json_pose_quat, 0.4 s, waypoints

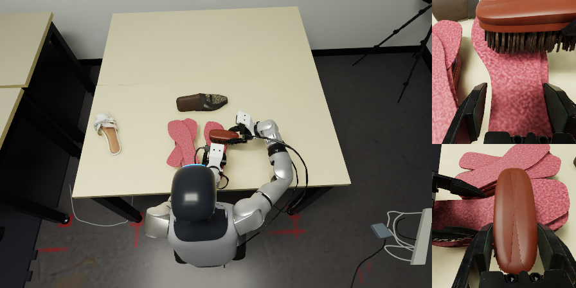R 350 -111 143, 15 85 -51, 98 -19 -3, 43. L 303 -52 95, 87 -10 -49, -17 -98 -10, 59. Camera -139 -43 1031, 46 -1 -89, -5 -100 -1
{"right": {"position": [0.350, -0.111, 0.143], "rotation": [0.325, -0.673, -0.548, -0.376], "gripper": 0.043}, "left": {"position": [0.303, -0.052, 0.095], "rotation": [0.002, -0.857, 0.100, -0.506], "gripper": 0.059}}

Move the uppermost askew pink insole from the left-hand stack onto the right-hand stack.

{"right": {"position": [0.342, -0.095, 0.139], "rotation": [0.322, -0.675, -0.547, -0.376], "gripper": 0.000}, "left": {"position": [0.299, -0.060, 0.093], "rotation": [-0.014, -0.855, 0.100, -0.509], "gripper": 0.045}}
